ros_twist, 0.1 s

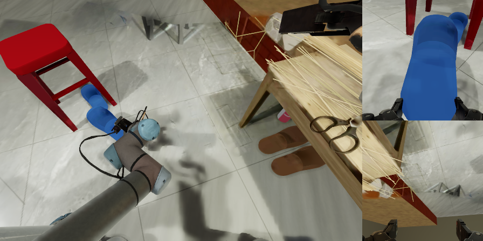R 433 -200 701, 84 0 -54, 0 100 1, 88. L 498 311 137, 29 58 -76, 90 -44 0, 78. Camera 159 9 857, 51 3 -86, 1 -100 -3

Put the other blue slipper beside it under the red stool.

right_twist: {linear: {x: 0.000, y: 0.000, z: 0.000}, angular: {x: 0.00, y: 0.00, z: 0.00}}
right_gripper: {position: 0.088}
left_twist: {linear: {x: 0.119, y: 0.114, z: -0.041}, angular: {x: -0.10, y: 0.03, z: -0.09}}
left_gripper: {position: 0.058}
